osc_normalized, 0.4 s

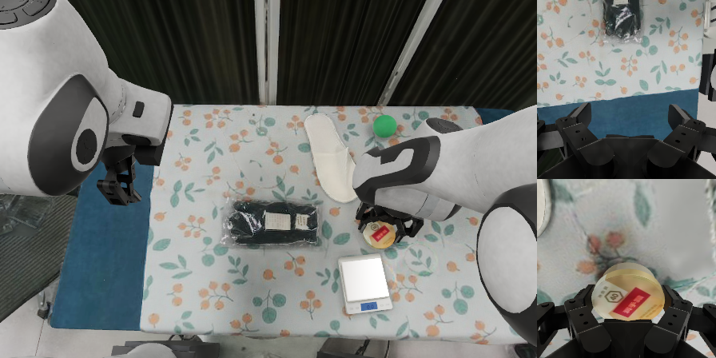R 347 -234 22, -32 9 -94, -26 -97 -1, 72. L 332 243 319, 1 -1 -100, -100 3 -1, 85. Camera 96 25 864, 40 2 -92, 7 -100 2

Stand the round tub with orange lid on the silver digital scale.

[-0.017, 0.004, 0.114, 0.000, -0.002, 0.000, 0.26, 0.000, 0.000, 0.000, 0.000, 0.000, 0.000, -1.00]
